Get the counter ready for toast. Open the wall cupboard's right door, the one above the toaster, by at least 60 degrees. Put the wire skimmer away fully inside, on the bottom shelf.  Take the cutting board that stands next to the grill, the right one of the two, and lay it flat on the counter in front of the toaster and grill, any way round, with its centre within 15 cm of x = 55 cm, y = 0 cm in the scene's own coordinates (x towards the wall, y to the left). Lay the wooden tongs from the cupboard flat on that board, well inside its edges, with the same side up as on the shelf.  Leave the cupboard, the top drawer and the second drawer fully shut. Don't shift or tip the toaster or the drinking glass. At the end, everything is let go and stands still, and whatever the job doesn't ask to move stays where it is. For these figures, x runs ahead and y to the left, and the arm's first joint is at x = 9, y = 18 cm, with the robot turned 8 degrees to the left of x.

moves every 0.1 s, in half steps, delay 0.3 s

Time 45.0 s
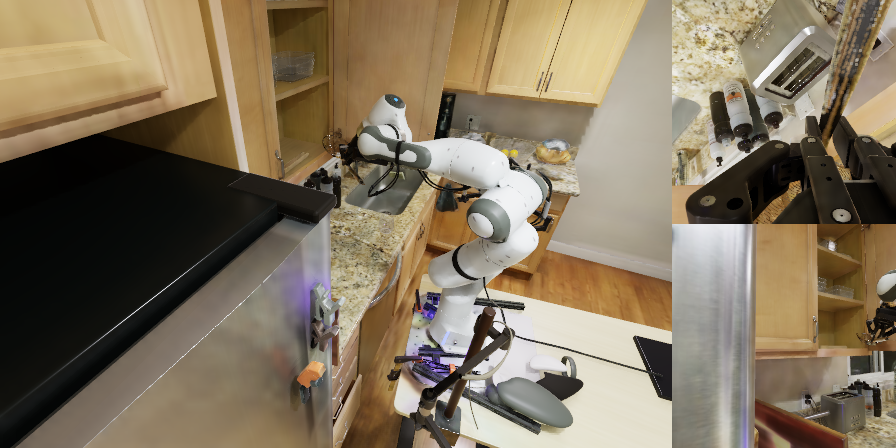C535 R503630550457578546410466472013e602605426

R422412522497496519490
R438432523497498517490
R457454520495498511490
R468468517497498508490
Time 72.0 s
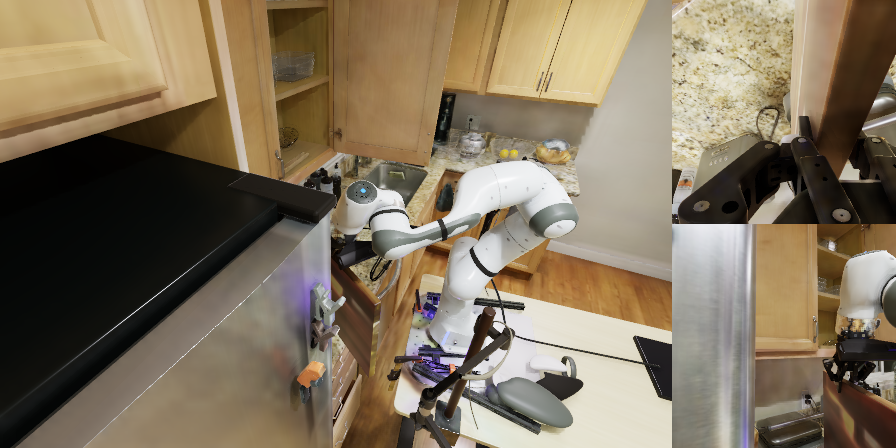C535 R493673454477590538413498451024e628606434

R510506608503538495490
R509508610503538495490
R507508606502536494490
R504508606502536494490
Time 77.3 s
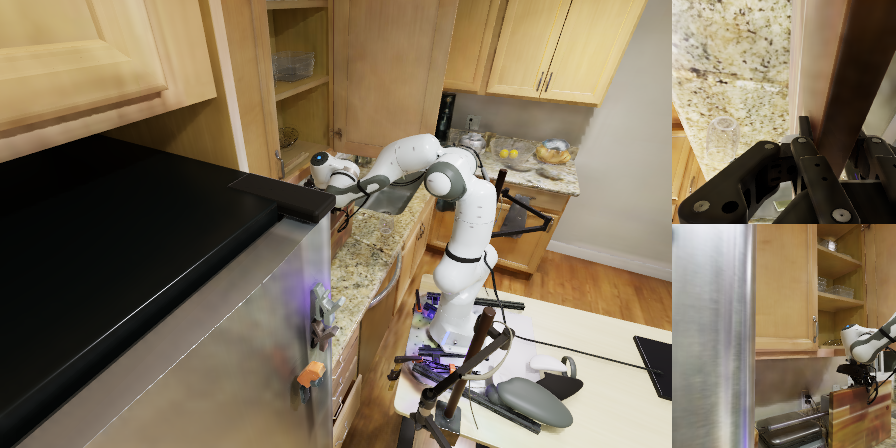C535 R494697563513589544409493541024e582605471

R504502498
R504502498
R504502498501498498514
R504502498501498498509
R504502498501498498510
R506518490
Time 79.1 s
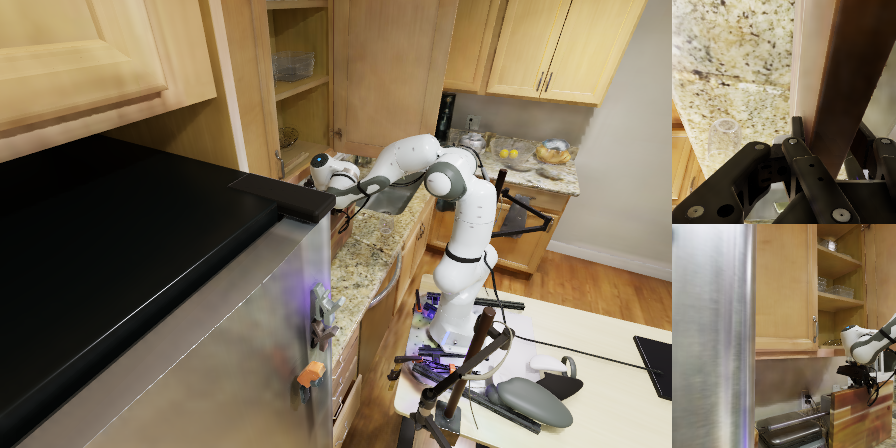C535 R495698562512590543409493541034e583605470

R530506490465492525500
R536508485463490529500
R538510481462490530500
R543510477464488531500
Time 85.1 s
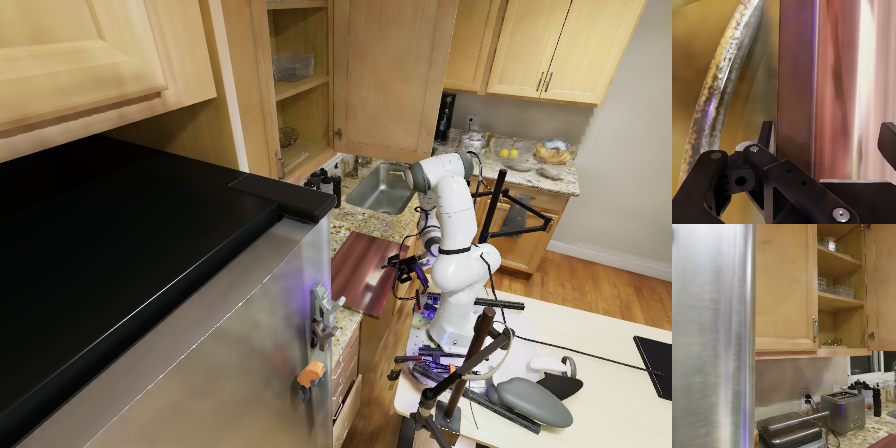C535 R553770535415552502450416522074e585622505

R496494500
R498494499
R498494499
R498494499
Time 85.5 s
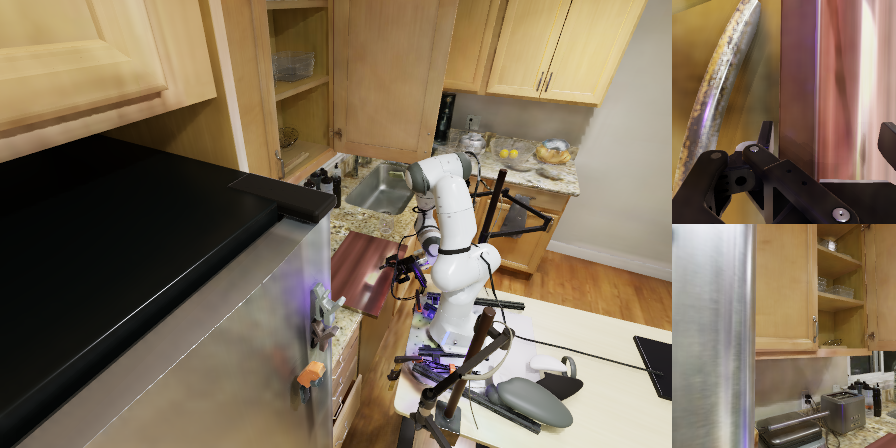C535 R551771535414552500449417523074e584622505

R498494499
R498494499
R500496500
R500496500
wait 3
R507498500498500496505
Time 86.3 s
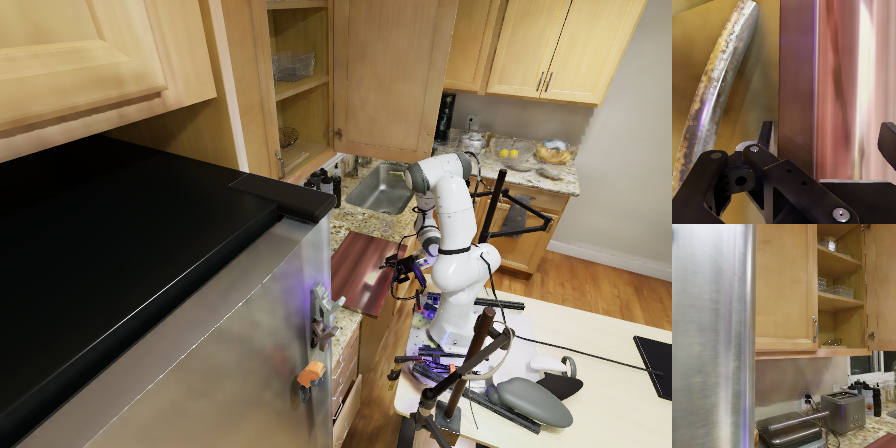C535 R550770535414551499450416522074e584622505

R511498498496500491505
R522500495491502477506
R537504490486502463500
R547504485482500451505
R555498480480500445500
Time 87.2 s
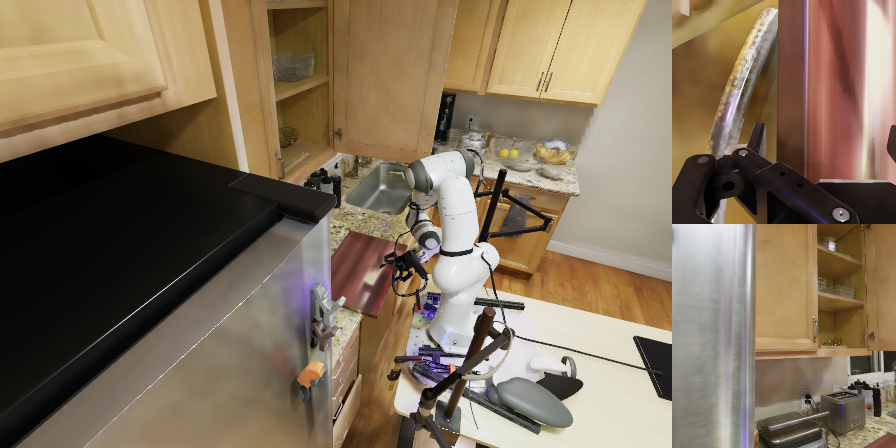C535 R555770534428569489432433530084e585616496

R500376500510500480500
R458368507514502485500
R433368512518504490495
R425370514520504491495
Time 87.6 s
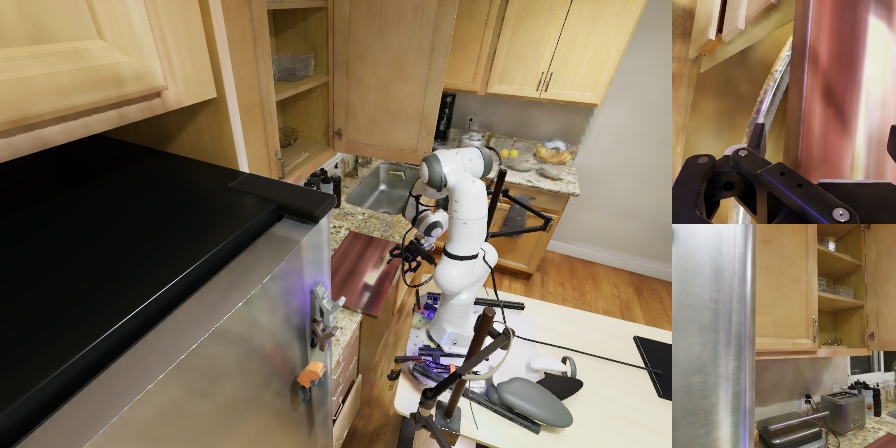C535 R563760534440578482421446527084e592608484

R425374514520504491494
R428376516520504491500
R429380519520504491500
R427380525520504491500
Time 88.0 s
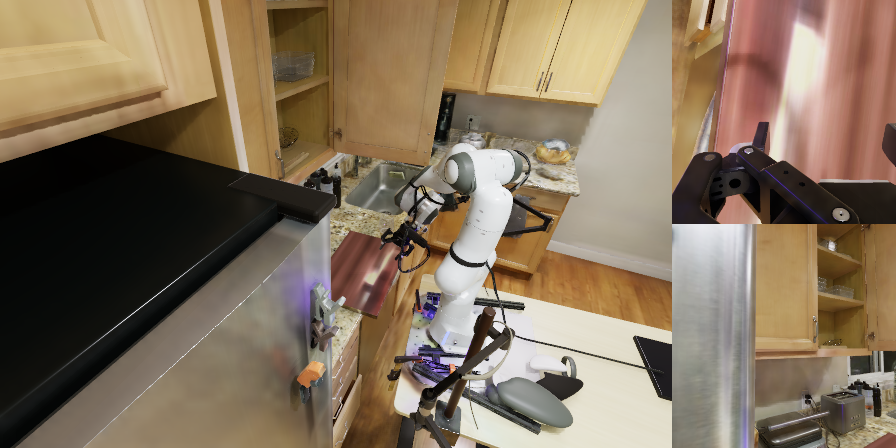C535 R552740538444582487418448523079e604602466

R426380531520504491500
R425382536517504492500
R423384539517504492494
R422386538516504493494
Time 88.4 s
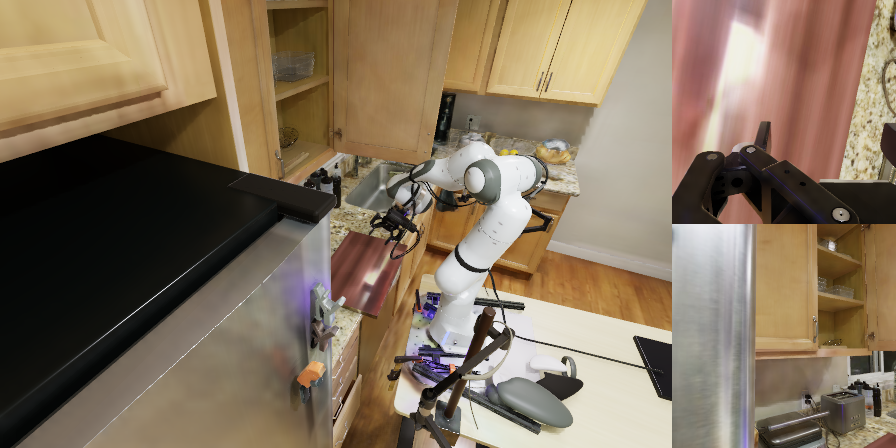C535 R540720540448585493416449518077e611601453

R420386537514502492493
R420386537513500491500
R420386537513500491500
R419386541513500491500
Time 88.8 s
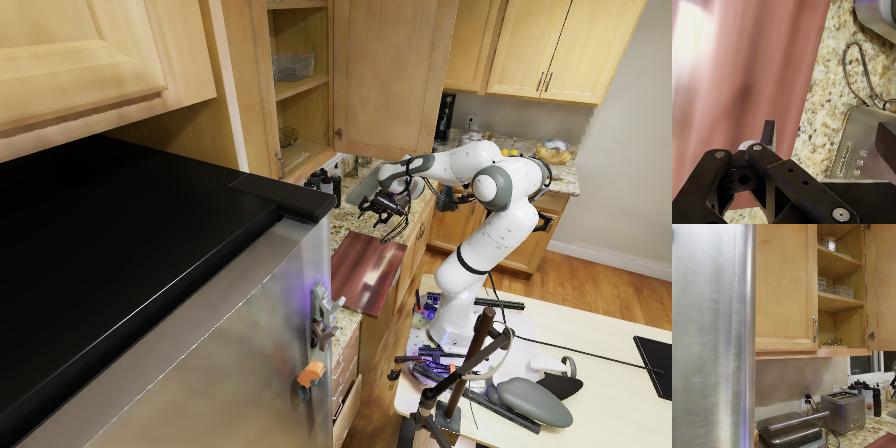C535 R527701545451587502414451514071e613601447

R418388543513500491500
R415392548511500490500
R413394552511500490495
R409396554511500490495
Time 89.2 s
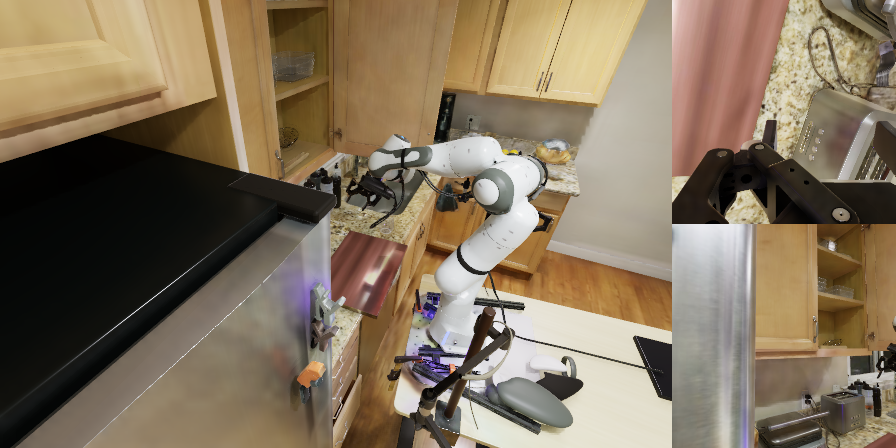C535 R515681549453588509413453510069e611601446

R408396556510500492493
R405396556510500492500
R404396558511500490500
R402394559511500490500
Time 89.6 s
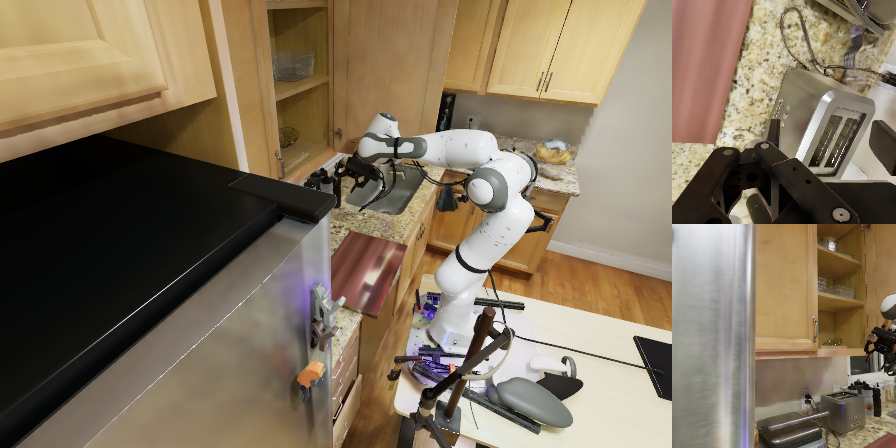C535 R503662553456589515411455506064e607601449

R400402557514500490500
R397410558515500488500
R397428558519502486500
R394444556522504483500
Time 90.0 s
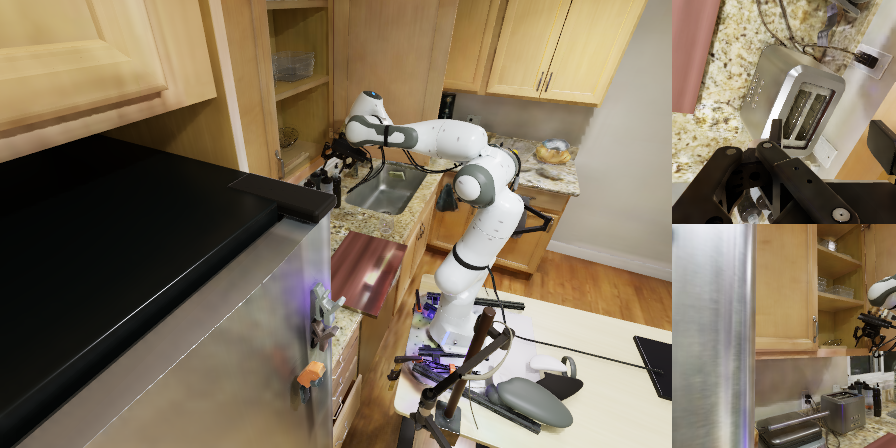C535 R491644558460589522409458503062e599601456

R396466553529508480500
R398482549532510480500
R410496542531510481500
R417504538528508482500
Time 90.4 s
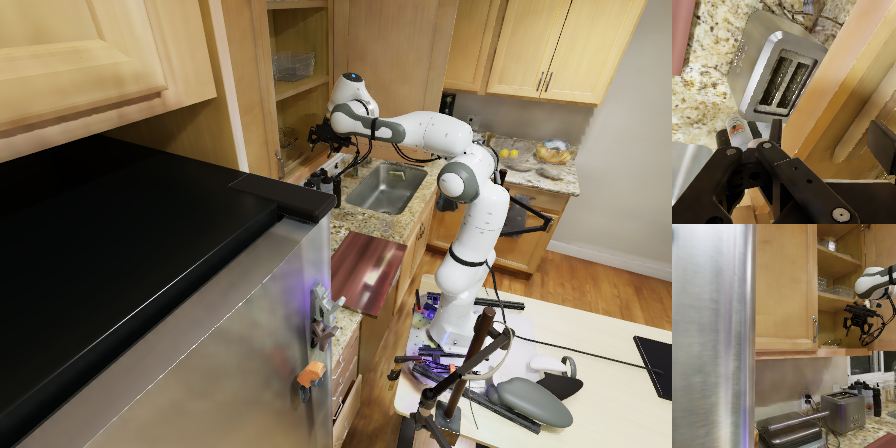C535 R479630563467588534407464501062e590602464

R432508533521506485500
R441510529517504487500
R455512523511502490500
R462514519508500491500
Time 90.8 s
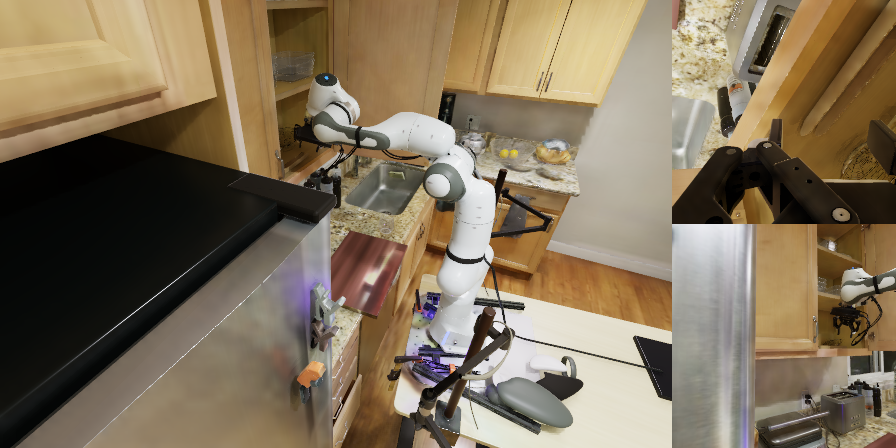C535 R469626567477583550404473501062e580606470

R473516513504500493500
R477516509
R480518506
R482520505
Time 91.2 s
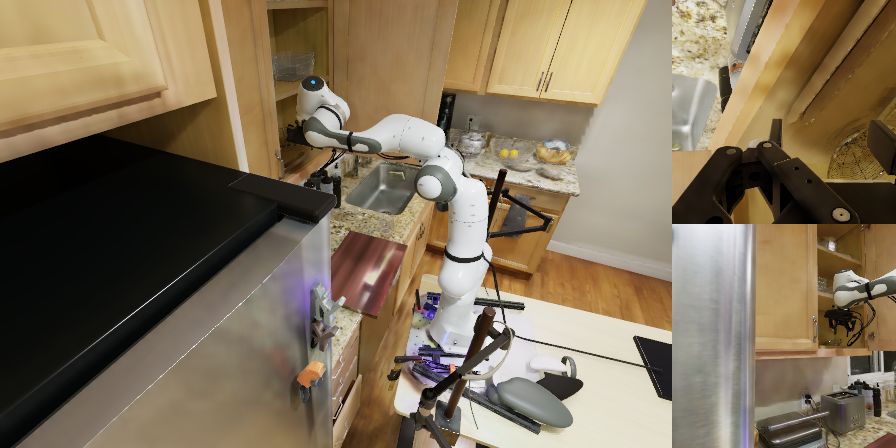C535 R464625570482580557403477502062e575608473

R482522505
R483524504
R483520504
R488514504
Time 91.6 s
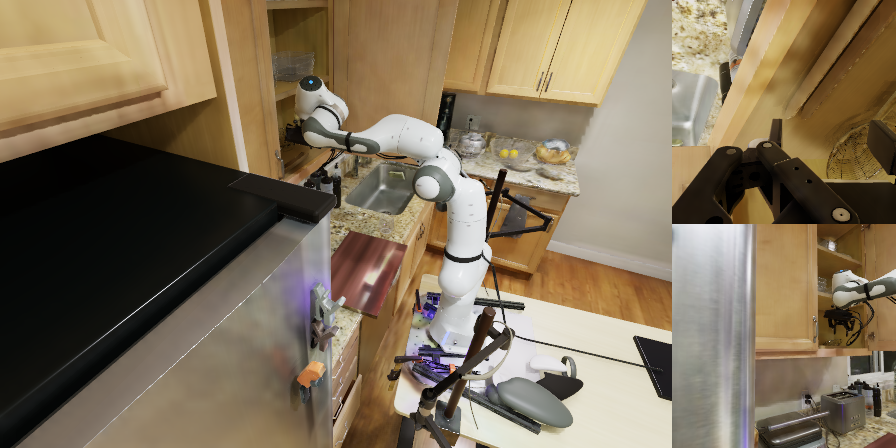C535 R464625570483580558403477503062e573609474

R495504504
hold
R504496500
R506496499
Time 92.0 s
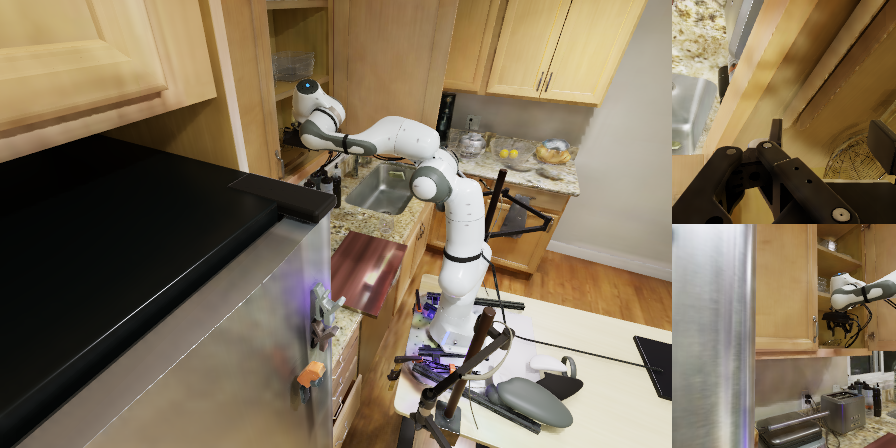C535 R461628571484581557402478502062e572610475

R504498498
R504500498
R504500498
R502500497
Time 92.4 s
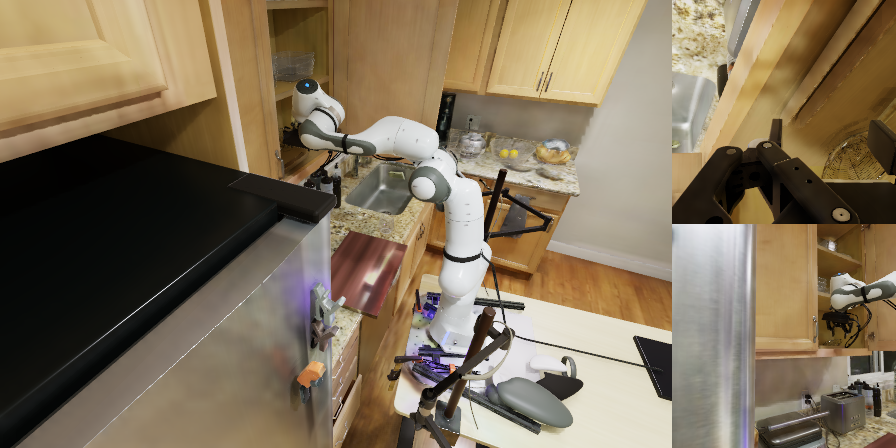C535 R461628571484580557402479502062e571610475

R502500497
R502500497
hold
R499506497
R494512498
R481526500
R471540501
R465552504
R461556506
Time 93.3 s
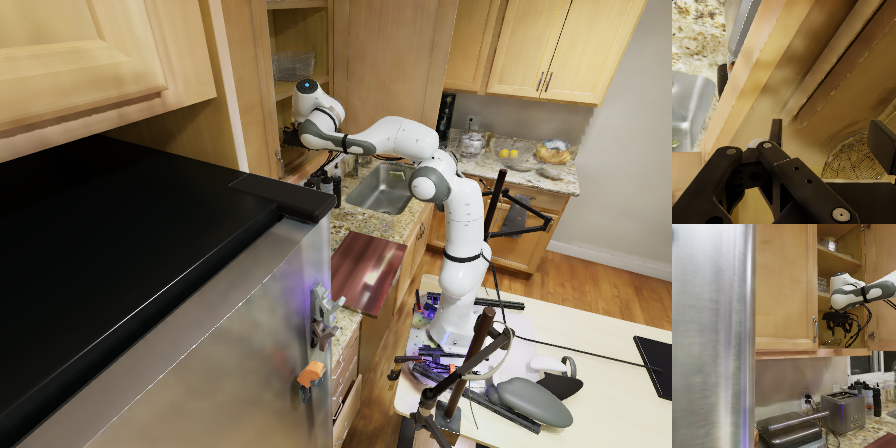C535 R461628571484580557402479501062e571611475

R466554509
R472550511501502506500
R482542510503502507500
R487536509503502507500
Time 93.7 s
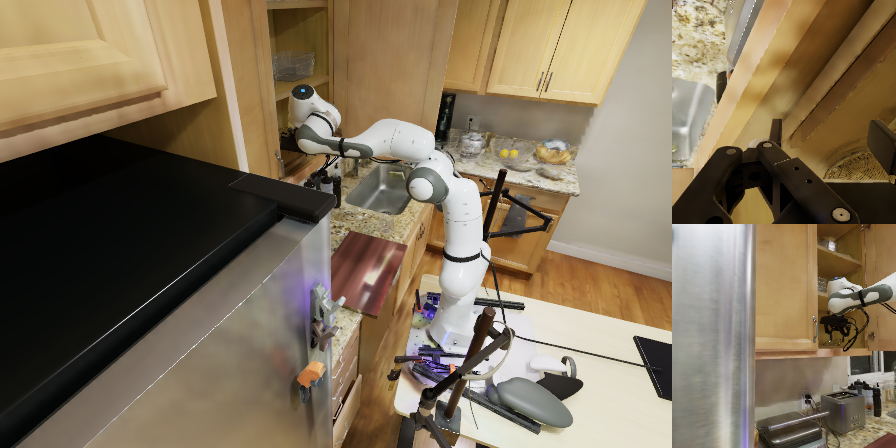C535 R458634570485582556402481501062e569612476

R492526509503502507500
R494520506504502505500
R497512505504502505500
R497506505504504505500
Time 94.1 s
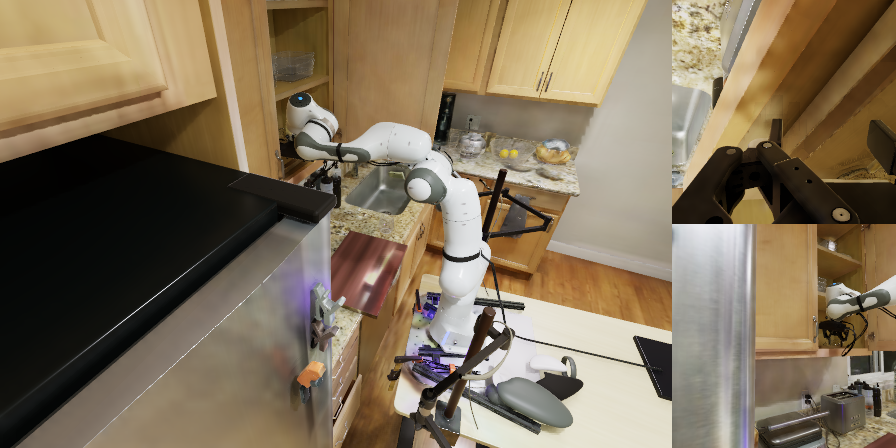C535 R456640570484582555402481500062e569612476

R498504503503504507500
R498502503503504507500
R498502503503502507500
R500502504
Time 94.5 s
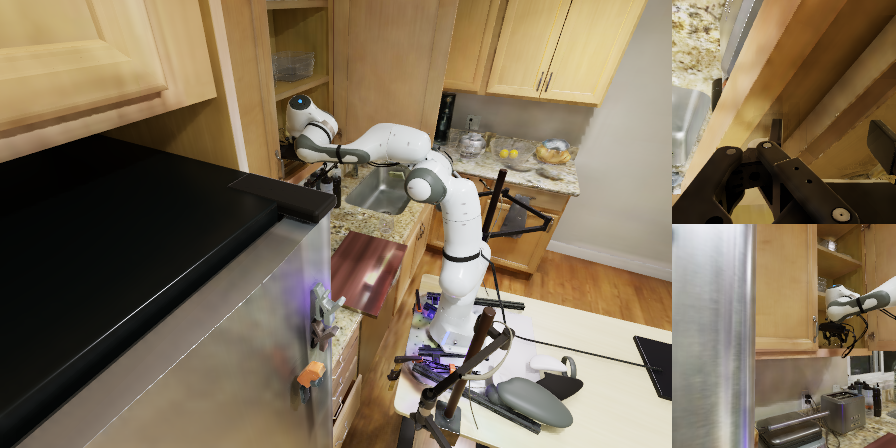C535 R456641571484582555402481500062e569612476

R502502504
R503500502
R503500502
hold
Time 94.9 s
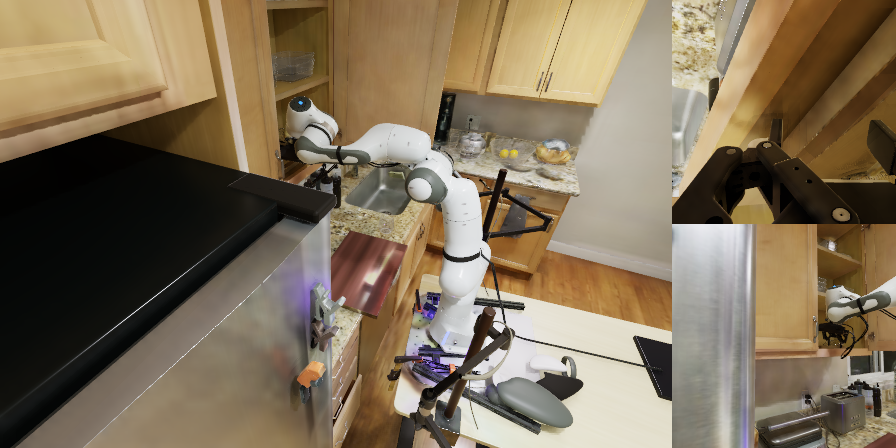C535 R455642571483581556402479501062e569612476

hold
hold
hold
hold
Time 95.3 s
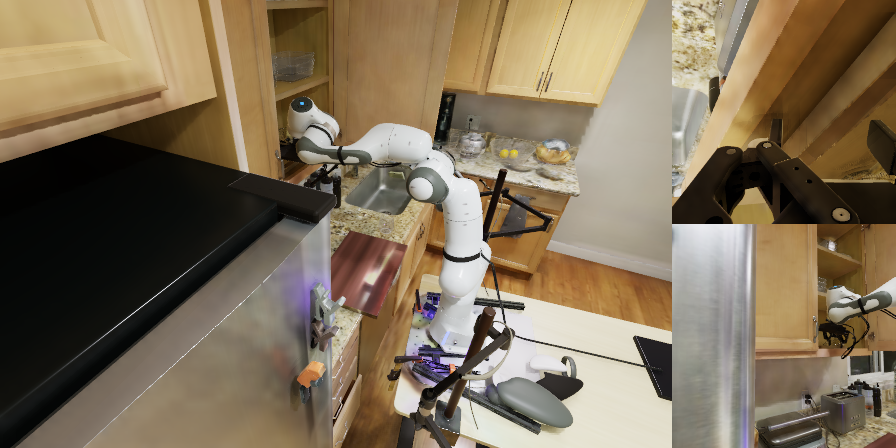C535 R456642571483580557402478501062e570611476

R498500499498500499460
R498500499498500499460
R499500502498500499460
R499500502498500499460
R499500502498500499460
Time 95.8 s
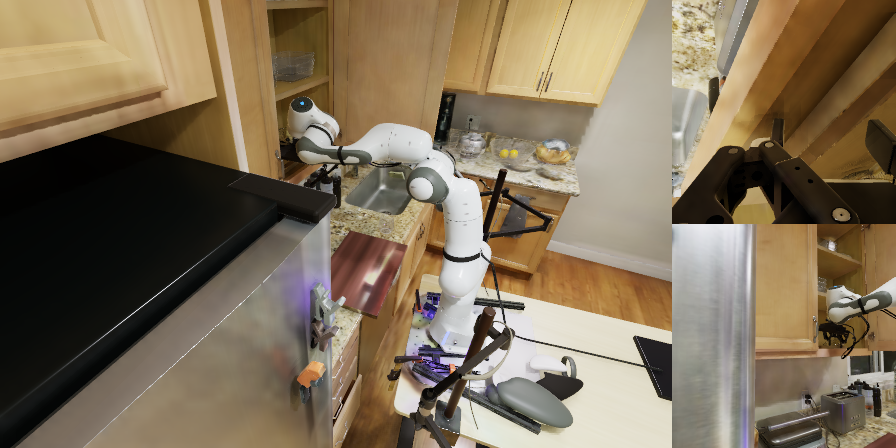C535 R455642571482580557402478501055e570611476

R498502499499500497468
R498502499499500497471
R498502499499500497471
R500502500499500497471
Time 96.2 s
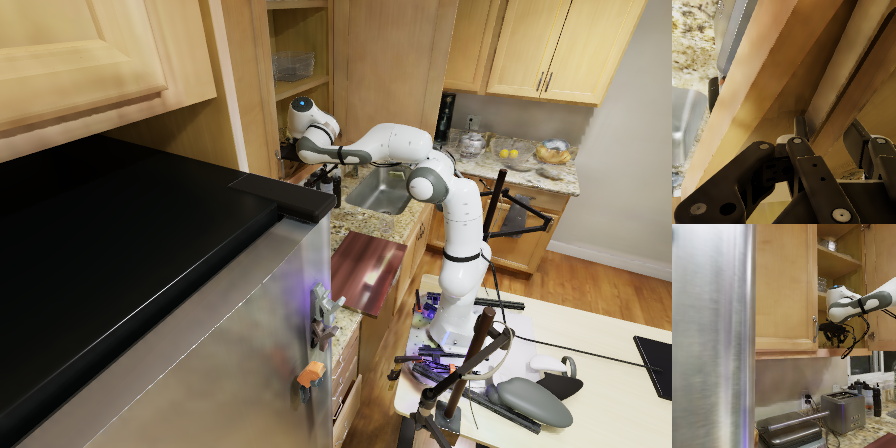C535 R455641571482580557402478501029e570611476

hold
hold
hold
hold
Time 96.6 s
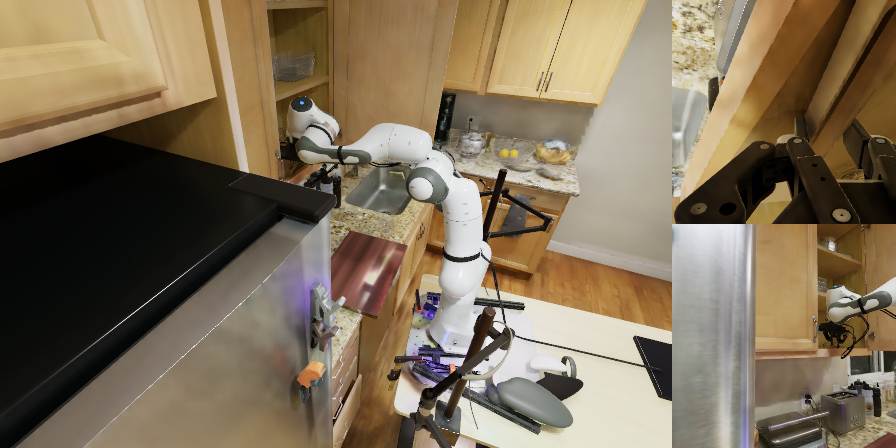C535 R455641571482581557402478501029e570612476

R503494499
R503486499
R509466496
R513446494
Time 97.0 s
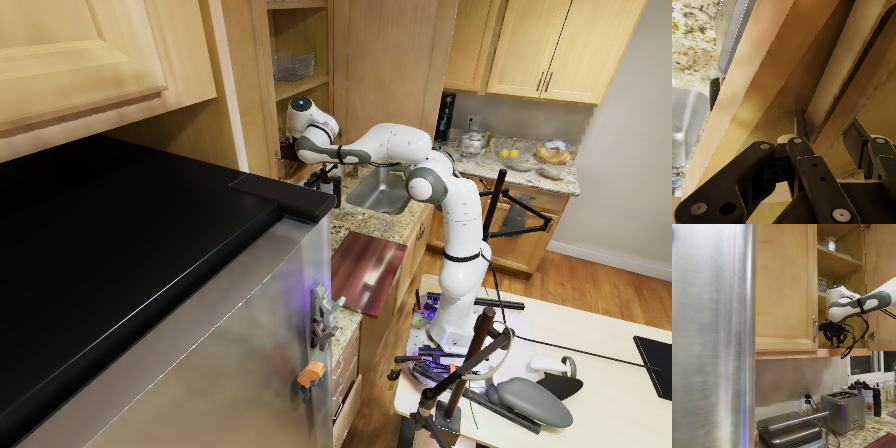C535 R455641571483581556402478501028e569612476

R534442495503504499490
R551446494506508499490
R583464496508514495474
R613480498510522495474
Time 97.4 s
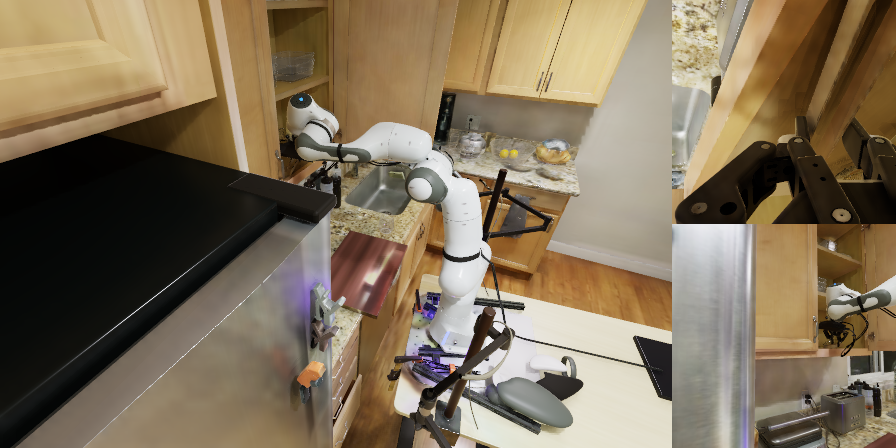C535 R456638571483581557402478502027e569612476

R631496495512526496476
R636506494514528500476
R633526487513526501476
R627542483512522503490
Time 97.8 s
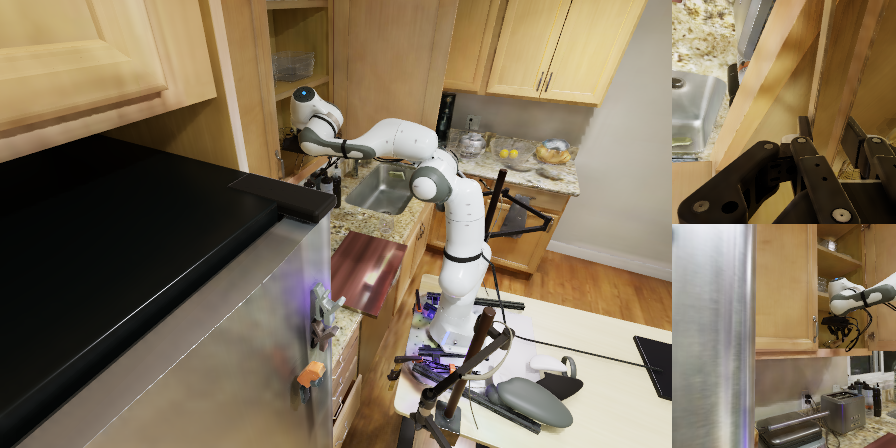C535 R467632572491579561402482509024e574609473

R615566478510516504490
R604582478508512505490
R593606473506506506490
R582622471506502506490
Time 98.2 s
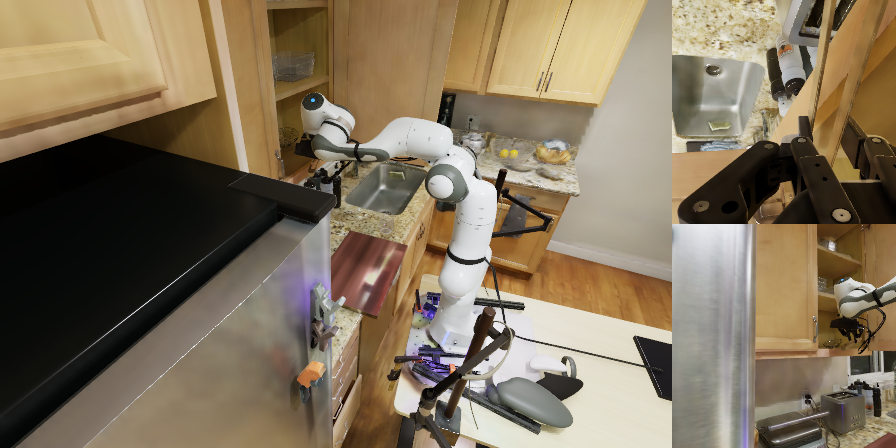C535 R482635572500576565403485519024e582605467

R575638467503500507490
R572646465503498507490
R568648463502496508490
R566648463502496508490
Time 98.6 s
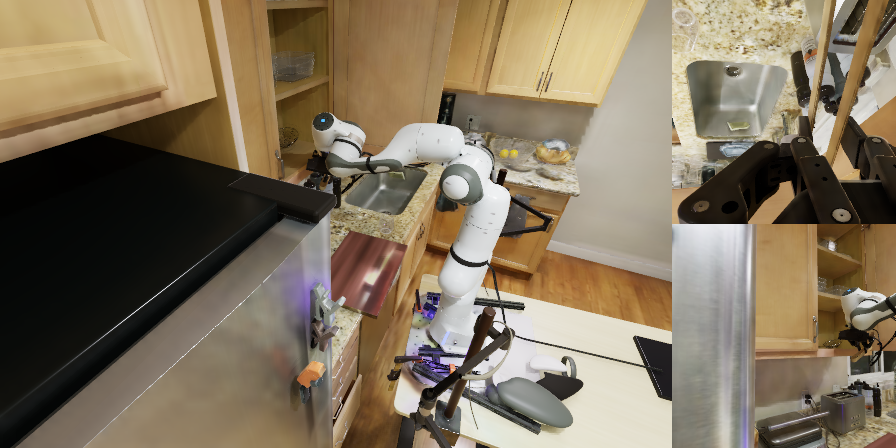C535 R494653569505575566403487522024e591602461

R564646462499494509490
R564646462499494509490
R562644461499496509490
R562644461499496509490
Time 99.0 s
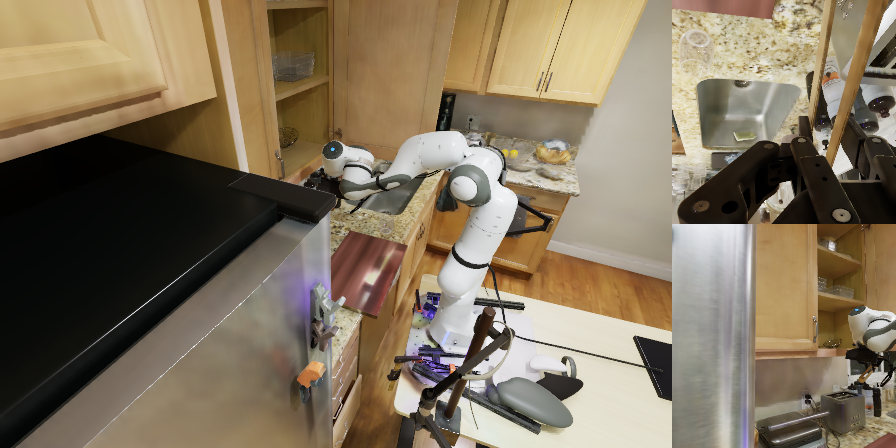C535 R502673566506575566403489521024e595601458

R559644459498496511490
R556644460496496510490
R552648462496496510490
R550652463495496508490
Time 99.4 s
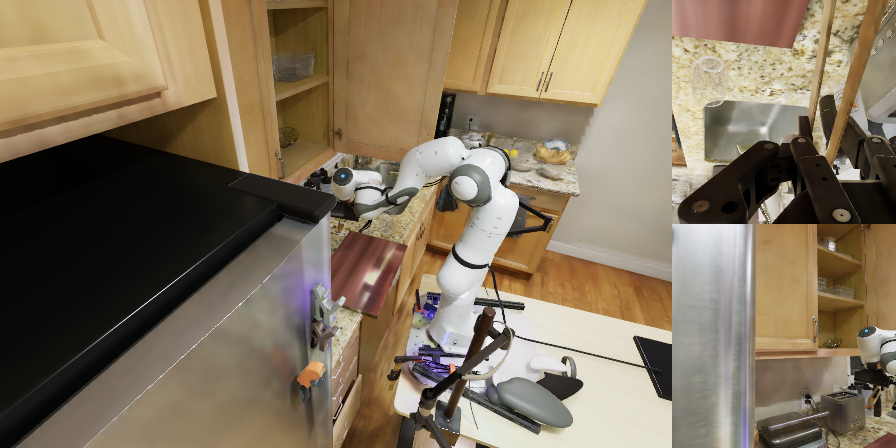C535 R510695562506575566402491519024e596601458

R544654464491490506490
R542654463486486503490
R536652461479478499490
R533652462474472496490
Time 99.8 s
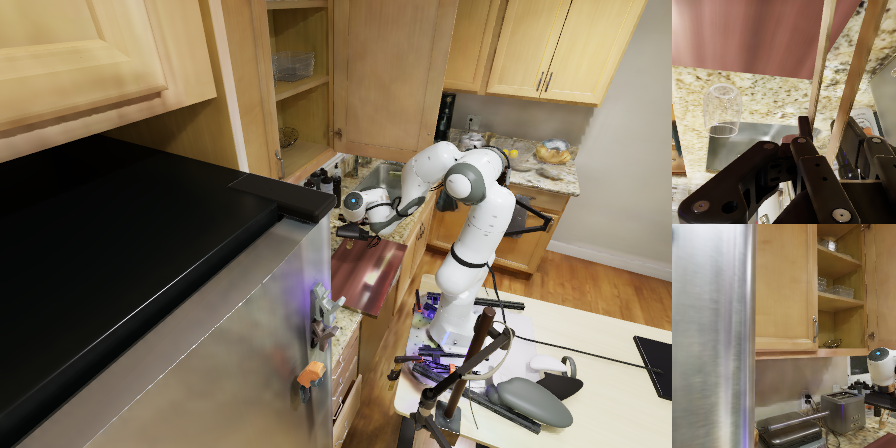C535 R519716558505575566402492516024e594601461

R525638464474472496490
R520624468477476495490
R510596473481484500490
R498572480485492505490
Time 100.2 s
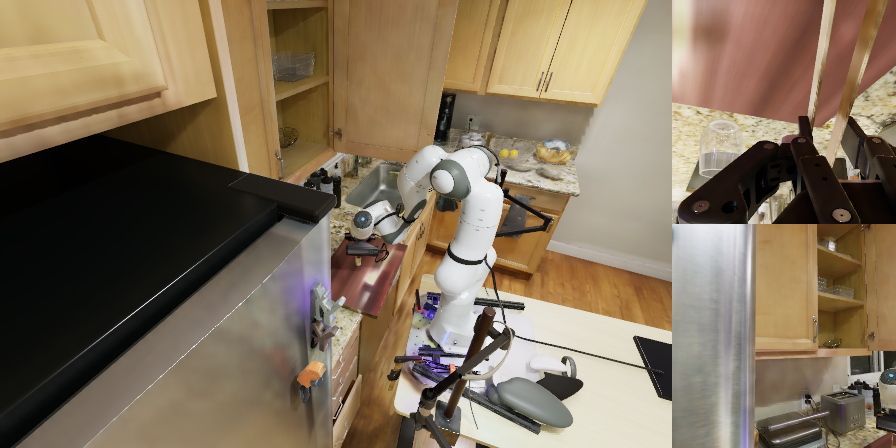C535 R525737555502578562400499504024e588604470

R491556485490498508490
R491548487492500509490
R491546487492502509490
R492546486492502509490
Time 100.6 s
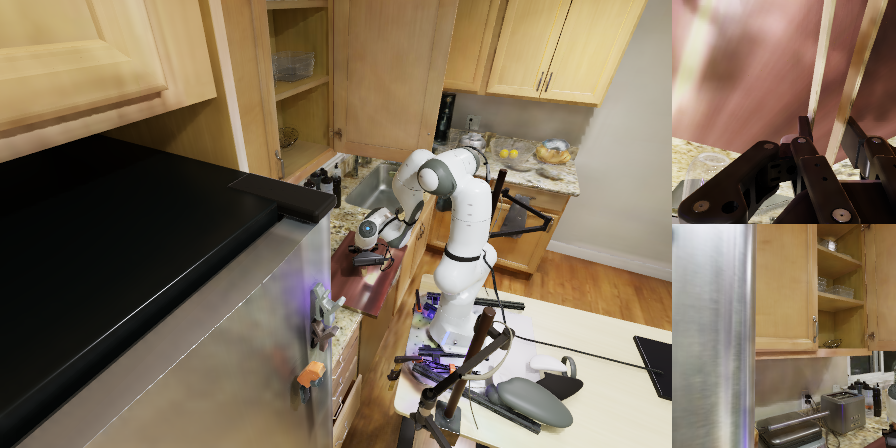C535 R528751553501582558400504495024e582607478

R494542487492504509490
R495540485492504509490
R497534482492504509490
R499528483493504507490
